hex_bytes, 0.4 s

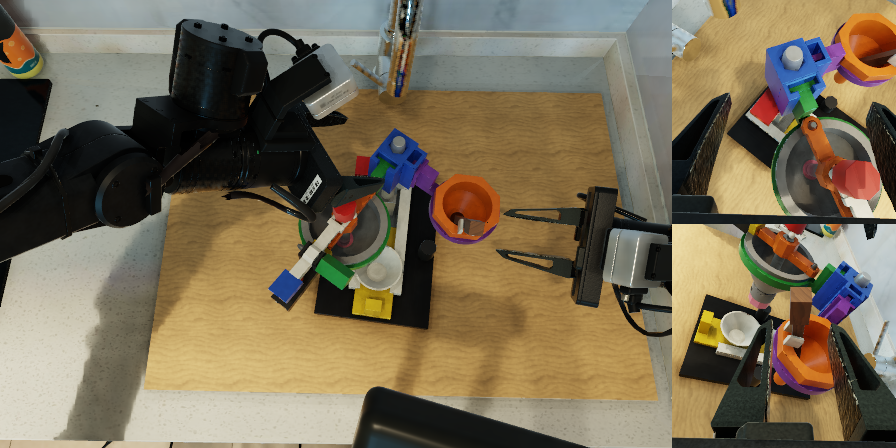R 174 488 176, -94 23 24, 12 -43 89, 31. L 16 470 255, 75 56 34, 46 -9 -88, 78. Camera 706, 0 93 36, 100 0 0

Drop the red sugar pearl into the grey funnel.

8007F87F37F97FB7FCAAF61842262AA3664250C520
